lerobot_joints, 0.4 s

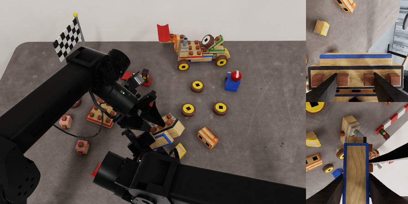R joints 67 100 80 -55 52 -64, 273 -24 178, 78 -15 -61, 56 61 56, 31. L joints -30 123 116 -74 51 -15, 319 -24 183, -32 -73 -61, -14 -60 79, 45. Camera 19 -5 714, 58 -3 -81, -4 -100 0
{"right_j1.pos": 67.5, "right_j2.pos": 99.7, "right_j3.pos": 80.0, "right_j4.pos": -54.6, "right_j5.pos": 52.0, "right_j6.pos": -64.1, "right_grip.pos": 35, "left_j1.pos": -29.6, "left_j2.pos": 123.1, "left_j3.pos": 115.6, "left_j4.pos": -74.3, "left_j5.pos": 51.4, "left_j6.pos": -14.6, "left_grip.pos": 52}

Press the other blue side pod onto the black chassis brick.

{"right_j1.pos": 66.2, "right_j2.pos": 99.0, "right_j3.pos": 78.8, "right_j4.pos": -52.6, "right_j5.pos": 51.6, "right_j6.pos": -66.1, "right_grip.pos": 21, "left_j1.pos": -29.6, "left_j2.pos": 122.7, "left_j3.pos": 114.8, "left_j4.pos": -74.6, "left_j5.pos": 51.7, "left_j6.pos": -14.6, "left_grip.pos": 37}
